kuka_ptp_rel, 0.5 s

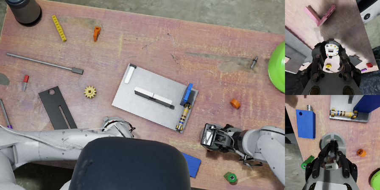R joints -62 -12 29 -109 -58 -36 19, 263 -251 84, 6 50 -86, 99 -13 0, 12. L joints 53 -61 -10 -111 66 -53 -80, 189 60 61, 0 -4 -100, -76 65 -3, 36. Camera 181 -15 1303, 15 2 -99, 15 -99 0

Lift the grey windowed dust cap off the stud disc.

R: GRIP(0.0)
L: PTP_REL {A1 -5.54, A2 -1.68, A3 5.38, A4 1.58, A5 -2.89, A6 0.70, A7 0.07}
L: GRIP(35.1)
